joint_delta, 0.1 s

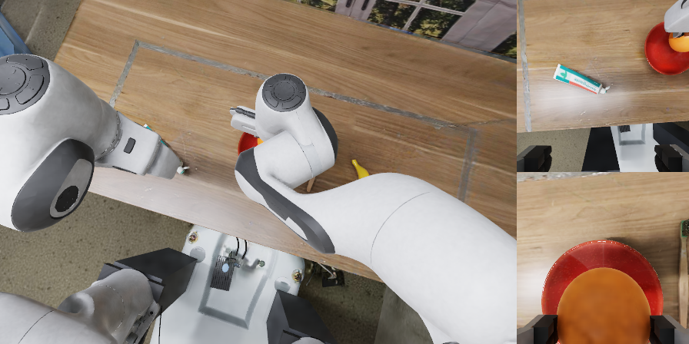R joints -13 29 42 -123 -31 142 95, 499 25 131, 1 2 -100, 0 -100 -2, 63. L joints -1 -38 0 -158 -1 119 46, 328 246 313, -3 -2 -100, -1 -100 2, 78. Camera 291 -10 865, 16 5 -99, 34 -94 0

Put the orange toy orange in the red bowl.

R527536489557492462502495
